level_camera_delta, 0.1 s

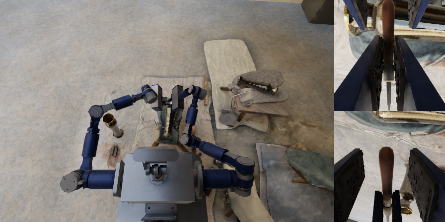R 1 1050 663, -42 88 24, 0 26 -96, 36. L -38 1037 659, 29 92 26, 1 27 -96, 8. Camera 1502, -1 87 50, 100 1 0

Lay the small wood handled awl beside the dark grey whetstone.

R512492498500500500499 L500500500500500500492
